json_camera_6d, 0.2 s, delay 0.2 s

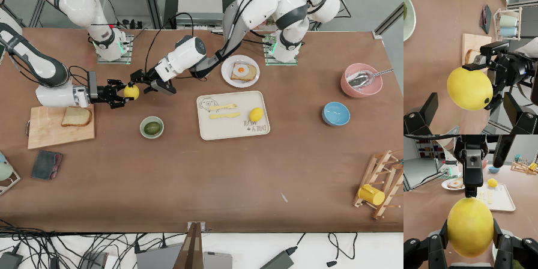R -323 -192 931, 94 -13 32, 24 92 -31, 62. L -294 -204 912, -83 37 42, -50 -15 -85, 88. Camera 1035, 1 -33 -95
{"right": {"position": [-0.323, -0.192, 0.931], "rotation": [0.257, -0.371, -0.892, 0.238, 0.919, -0.314], "gripper": 0.062}, "left": {"position": [-0.294, -0.204, 0.912], "rotation": [0.255, 0.917, -0.306, -0.499, -0.147, -0.854], "gripper": 0.088}}

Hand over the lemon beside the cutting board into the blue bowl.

{"right": {"position": [-0.323, -0.193, 0.932], "rotation": [0.262, -0.374, -0.890, 0.244, 0.917, -0.314], "gripper": 0.021}, "left": {"position": [-0.291, -0.205, 0.912], "rotation": [0.254, 0.917, -0.308, -0.504, -0.147, -0.851], "gripper": 0.088}}
